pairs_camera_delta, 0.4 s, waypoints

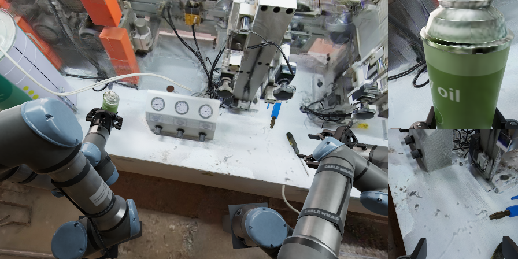R 399 60 828, -54 -10 83, 58 -76 29, 87. L -378 -80 1005, -8 -56 83, 92 28 28, 64. Camera 994, 0 -37 -93

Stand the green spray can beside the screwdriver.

R: position x=-28 y=-2 z=-46 rotation rx=+0.5 ry=-4.0 rz=-4.2 grip=+1 | L: position x=+0 y=+0 z=+0 rotation rx=+0.1 ry=-0.1 rz=+0.0 grip=-40
